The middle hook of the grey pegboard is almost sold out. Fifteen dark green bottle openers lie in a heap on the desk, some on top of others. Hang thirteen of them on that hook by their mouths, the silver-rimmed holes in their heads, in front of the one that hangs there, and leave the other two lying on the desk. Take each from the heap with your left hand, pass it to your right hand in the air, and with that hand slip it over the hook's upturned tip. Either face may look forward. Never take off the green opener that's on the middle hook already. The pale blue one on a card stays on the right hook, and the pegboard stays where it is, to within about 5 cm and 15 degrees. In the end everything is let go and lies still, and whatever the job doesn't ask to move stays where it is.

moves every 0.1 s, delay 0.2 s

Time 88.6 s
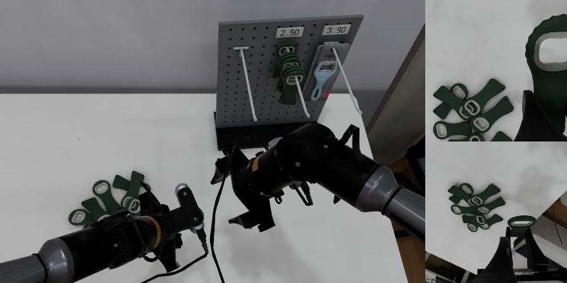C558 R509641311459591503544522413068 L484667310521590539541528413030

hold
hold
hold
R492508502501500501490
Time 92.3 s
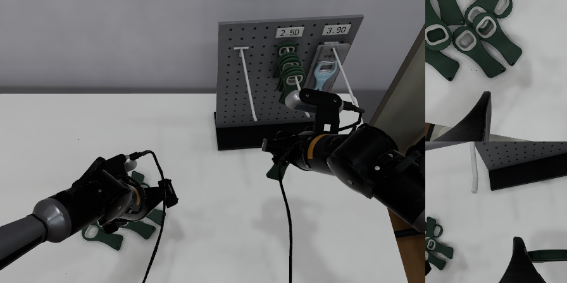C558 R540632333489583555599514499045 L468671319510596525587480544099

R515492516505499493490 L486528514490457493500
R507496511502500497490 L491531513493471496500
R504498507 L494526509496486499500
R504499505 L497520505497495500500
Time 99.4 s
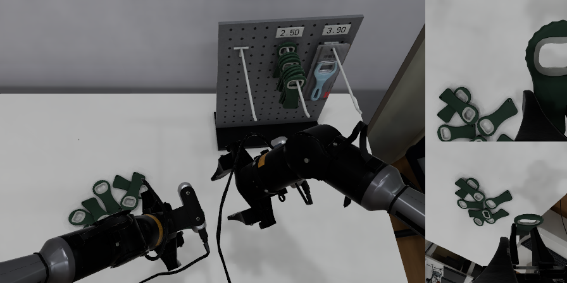C558 R509642312452588503541525413068 L485667311521589540539529413030

R501507495
R502505496
R502504497
R501502498
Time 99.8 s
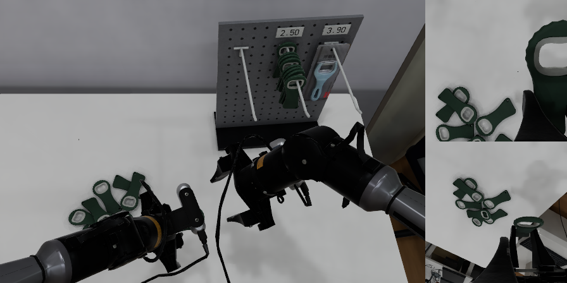C558 R508643312453588502541524412068 L485666310522589539539529413030

R501501499
hold
hold
hold
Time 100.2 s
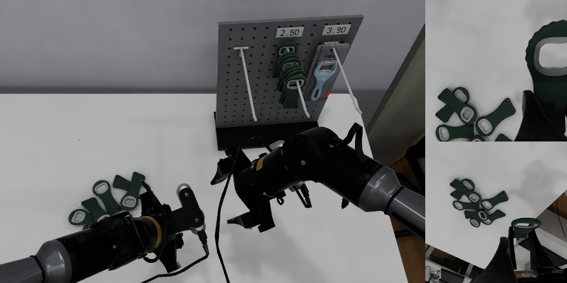C558 R509643311454589501542523412068 L485666310522589539539529413030

hold
R492507500500500501491
R484515501499500502491
R472528500498501503495
R464537500497501504500
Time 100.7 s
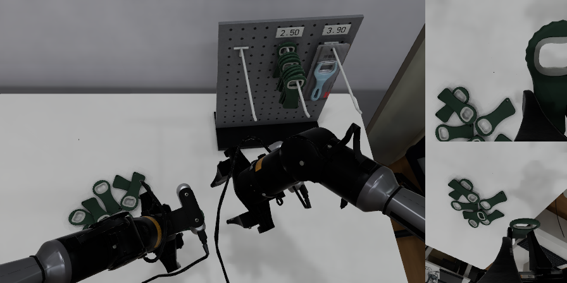C558 R508645311454589500542522412062 L485666310522589539539529413030

R464537499497501503500
R468534499498501502500
R478523500
R484513501
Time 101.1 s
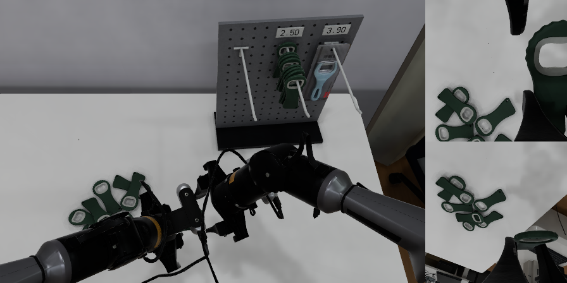C558 R498657310454588496542518411059 L485666310522589539539529413030

R490503502
R493499502501501502500
R496498502
R497498502
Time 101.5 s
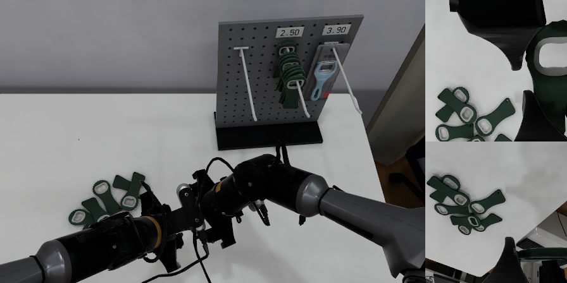C558 R494663309454588496542518411059 L485666310522589539539529413030

R496497503500500502474
R497497503500501502474
R497497501500500501487
R498497501500500501488
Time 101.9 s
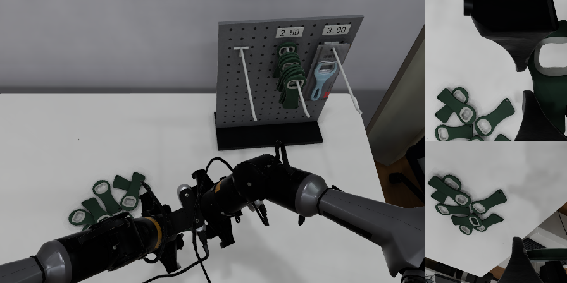C558 R494663309453588496542518411046 L485666310522589539539529413030

R498497501500500501488
R498498501500500501488
R500497501 L498498500500500500540
R501496501 L495497498500500500540
R512492503 L486494499498496501540
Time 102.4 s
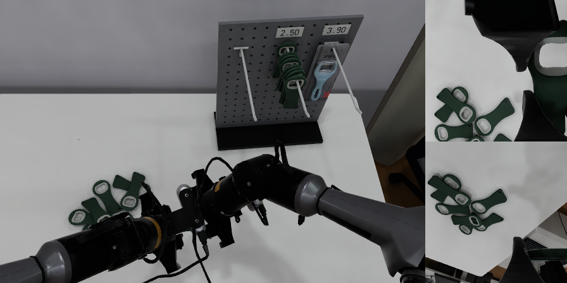C558 R493663309453588496542518411045 L485666310522589539539529413035

R523487506501498499490 L476493500495492503540
R539479513510491495490 L469496518489480505526
R552476518518484491490 L468498535485470506511
R562473526530472484490 L468504553482462504500
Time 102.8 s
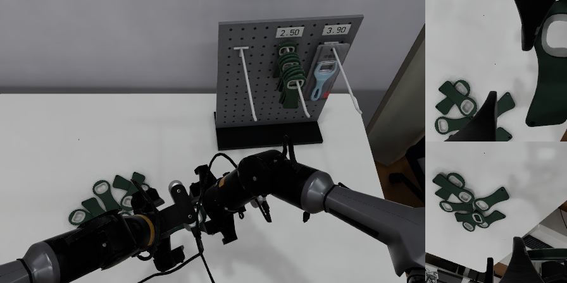C558 R496660311451587496542519411045 L481664310520590539545526415093

R568472532540464477490 L466513560479458503500
R573473529542459469490 L457520562477458502500
R572468532543461467490 L456523557477459500500
R571461533541464464490 L456529548479464499500
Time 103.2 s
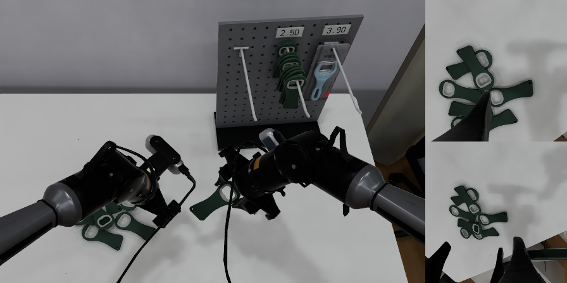C558 R514650319463592513568536437045 L470665329503596527577515437099

R570457531539466462490 L458533542481468498500
R565456528535471462490 L469536529487478498500
R561457527531475463490 L480536519492487498500
R544468526522484472490 L491527507495495499500
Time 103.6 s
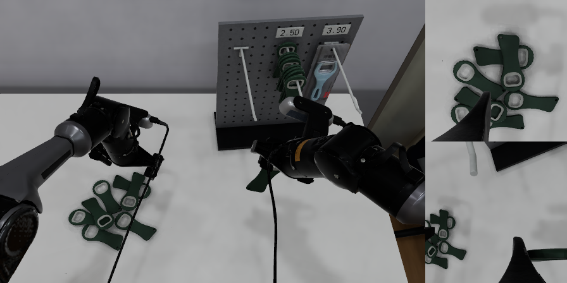C558 R535637329484588544596524486045 L455674346498600507596504472099

R530477525515491481490 L499517502
R515488519508496491490 L501508501
R505493515505499497490 L501504500
R502497510503499499490 L500504499
